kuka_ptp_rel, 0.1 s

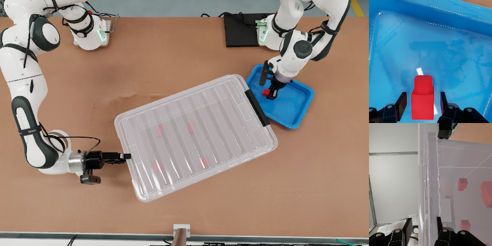R joints -7 67 19 -66 74 97 -40, 704 -203 174, -9 100 0, 0 0 -100, 41. L joints -15 5 2 -166 4 172 93, 335 458 26, 0 0 -100, -95 31 0, 55. Camera 865 35 1058, -33 -2 -94, -1 100 -2

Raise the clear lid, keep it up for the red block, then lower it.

R: PTP_REL {A1 -0.03, A2 0.06, A3 0.16, A4 0.09, A5 -0.07, A6 0.03, A7 0.03}
R: GRIP(0.6)
L: PTP_REL {A1 0.03, A2 -0.07, A3 -0.02, A4 -0.05, A5 0.14, A6 0.05, A7 -0.12}
L: GRIP(13.7)
